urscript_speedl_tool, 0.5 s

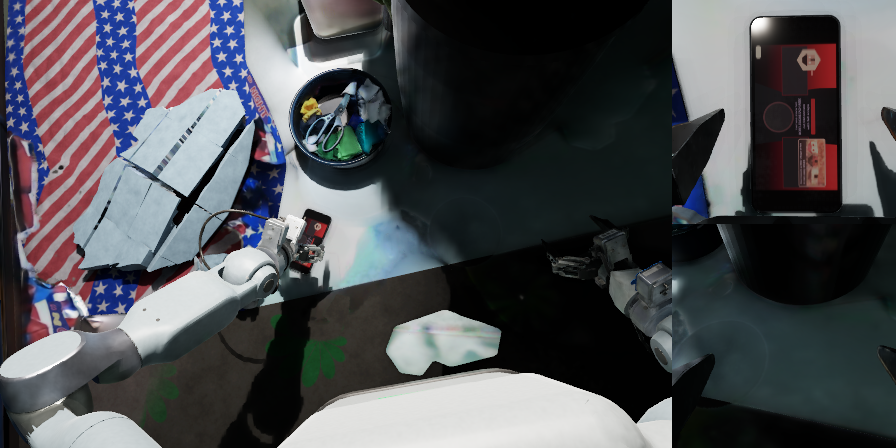R 315 946 189, -33 61 72, 90 -1 43, 101. L -228 1111 214, 16 90 39, 92 0 -38, 96. Camera 1157, -13 97 22, 99 14 0

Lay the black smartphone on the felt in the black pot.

speedl(in_tool([0.000, 0.000, 0.000, 0.00, 0.00, 0.00]), a=5) # right
rq_move(0) # right
speedl(in_tool([-0.009, -0.001, 0.008, 0.00, -0.01, 0.00]), a=5) # left
rq_move(12) # left
